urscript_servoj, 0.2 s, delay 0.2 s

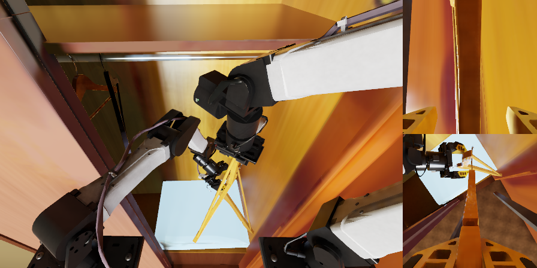R joints 45 79 50 -54 16 76, 203 -90 95, 28 -10 -95, -52 -85 -6, 12. L joints -30 184 122 -24 53 -91, 336 -115 -249, -36 -71 -60, 87 -49 5, 57. Camera -85 -2 437, 73 1 -68, 1 -100 0
servoj([0.7823, 1.3712, 0.8725, -0.9437, 0.2789, 1.3314]) # right
rq_move(223) # right
servoj([-0.5183, 3.2176, 2.1307, -0.4208, 0.9329, -1.5877]) # left
rq_move(100) # left

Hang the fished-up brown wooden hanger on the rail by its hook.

rq_move(255) # right
servoj([-0.5318, 3.2391, 2.1774, -0.4354, 0.9559, -1.5843]) # left
rq_move(101) # left
